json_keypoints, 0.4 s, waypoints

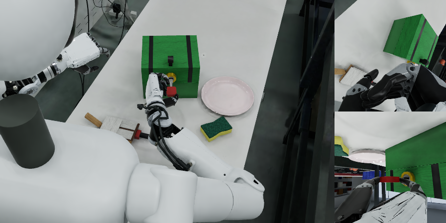R 498 -118 112, 74 -49 -46, 56 83 3, 38, tips 10 99 191, 8 166 201, -6 116 148, -24 121 145, -43 126 152. L 479 92 216, 43 -43 -79, 50 -62 61, 41, tips 36 98 188, 39 169 198, 43 120 148, 60 122 142, 74 130 132. Camera -249 -266 938, 62 13 -77, 21 -98 0
{"right": {"points": [408.7, -59.1, 167.0, 481.2, -141.7, 110.7, 514.0, -93.5, 112.5], "thumb": [9.7, 98.9, 190.6], "index": [8.5, 166.1, 201.4], "middle": [-6.4, 116.2, 148.2], "ring": [-23.9, 120.9, 145.1], "little": [-42.5, 125.7, 151.5]}, "left": {"points": [426.9, 143.4, 311.6, 493.7, 73.1, 234.8, 463.7, 110.7, 198.0], "thumb": [36.1, 98.5, 188.2], "index": [39.1, 169.0, 197.7], "middle": [43.0, 120.0, 148.4], "ring": [60.2, 121.6, 142.1], "little": [74.4, 130.1, 131.7]}}

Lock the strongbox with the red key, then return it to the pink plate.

{"right": {"points": [415.1, -57.2, 165.9, 498.5, -123.9, 110.1, 509.7, -107.3, 110.7], "index": [8.5, 166.0, 201.4]}, "left": {"points": [426.9, 143.4, 311.3, 494.9, 71.5, 236.0, 462.5, 112.2, 196.2], "thumb": [36.1, 98.7, 188.2]}}
